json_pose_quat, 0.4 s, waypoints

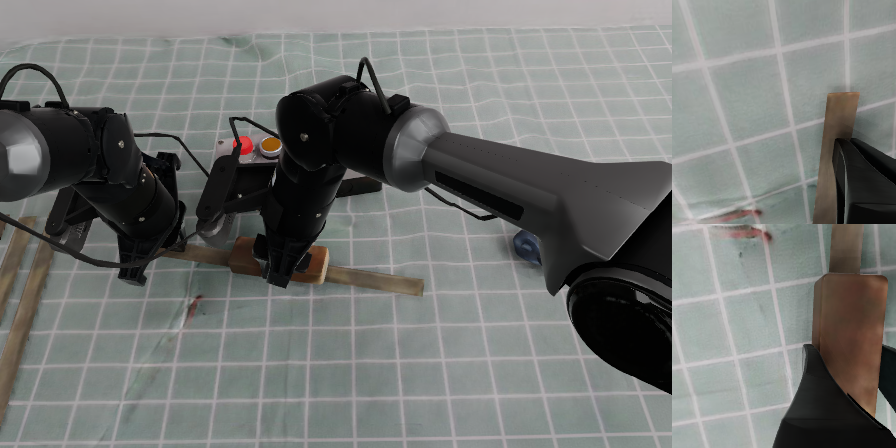R 359 102 30, 5 30 -95, 98 -21 -2, 38. L 391 224 16, 23 -4 -97, 95 -20 23, 0. Camera 30 31 517, 60 2 -80, -2 -100 -3
{"right": {"position": [0.359, 0.102, 0.030], "rotation": [0.104, -0.770, -0.620, -0.115], "gripper": 0.038}, "left": {"position": [0.391, 0.224, 0.016], "rotation": [0.090, 0.772, 0.625, 0.076], "gripper": 0.000}}

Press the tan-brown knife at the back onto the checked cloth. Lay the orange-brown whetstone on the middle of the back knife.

{"right": {"position": [0.362, 0.101, 0.023], "rotation": [0.107, -0.768, -0.620, -0.121], "gripper": 0.032}, "left": {"position": [0.389, 0.224, 0.013], "rotation": [0.085, 0.772, 0.626, 0.069]}}
